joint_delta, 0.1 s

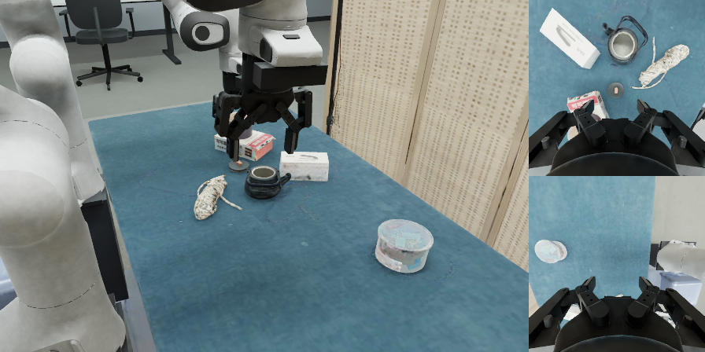R joints 1 -40 -1 -154 1 111 44, 320 -245 288, -6 3 -100, -100 -2 6, 85. L joints 2 -4 -9 -149 -1 145 21, 432 197 134, 0 0 -100, -95 -31 0, 85. Camera 105 -772 580, 33 80 -51, 93 -38 1

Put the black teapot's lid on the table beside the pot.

L504491498495499497503500
